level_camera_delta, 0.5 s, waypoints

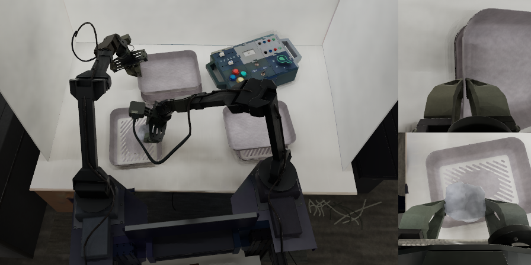R -190 1116 646, -50 86 2, 7 2 100, 55. L -249 1145 945, 30 95 7, 94 -30 13, 2. Camera 1233, 0 86 50, 100 0 0

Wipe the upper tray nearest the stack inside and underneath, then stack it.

R446529512502500503475 L500526494497501500513
